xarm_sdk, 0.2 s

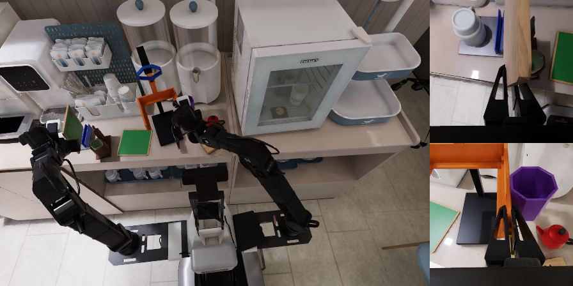R 423 66 210, 89 26 -38, 28 -96 0, 6. L 348 504 174, 74 15 -66, 11 -99 -10, 5. Camera -162 -17 917, 51 -4 -86, -10 -100 -2
right.set_servo_cartesian([423.1, 66.2, 209.8, -179.4, -68.0, 15.9])
right.set_gripper_position(51)
left.set_servo_cartesian([348.1, 504.2, 173.9, -171.0, -48.4, -0.3])
left.set_gripper_position(46)

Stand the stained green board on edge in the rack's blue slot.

right.set_gripper_position(0)
left.set_servo_cartesian([373.8, 516.8, 164.6, -173.6, -49.7, -0.3])
left.set_gripper_position(0)
